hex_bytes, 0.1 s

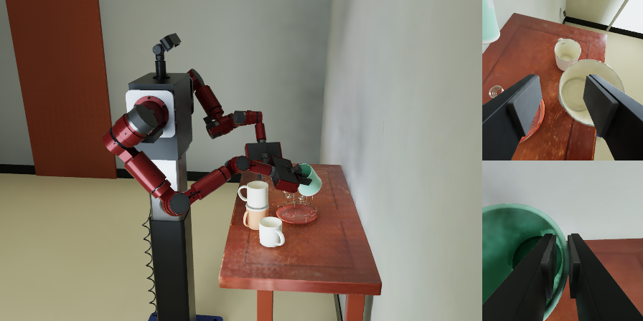R 252 640 1535, 91 34 25, 15 30 -94, 10. L 107 683 1678, 11 76 -65, -98 -2 -18, 44. Camera 904, 0 34 94, 100 0 0

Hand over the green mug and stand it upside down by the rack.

93C7297148FC8E686EFFF800800800800800800723
